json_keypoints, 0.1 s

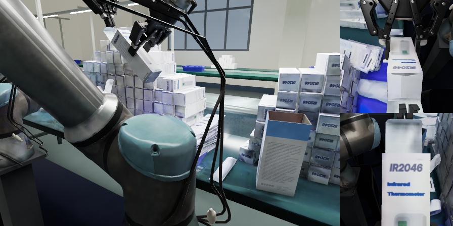R 260 -45 339, 0 70 -71, 100 0 0, 48. L 259 67 422, 0 -41 -91, -100 0 0, 6. Camera -245 -486 347, 80 53 -29, 55 -84 0
{"right": {"points": [259.2, -129.3, 424.3, 225.7, -44.6, 339.1, 293.6, -44.8, 339.3]}, "left": {"points": [258.8, 116.0, 531.2, 246.0, 67.1, 421.6, 271.5, 67.1, 421.6]}}

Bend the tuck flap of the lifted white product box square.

{"right": {"points": [259.2, -129.3, 424.1, 226.1, -44.5, 339.0, 293.1, -44.8, 339.1]}, "left": {"points": [258.7, 121.1, 539.2, 245.6, 72.3, 429.6, 271.7, 72.2, 429.6]}}
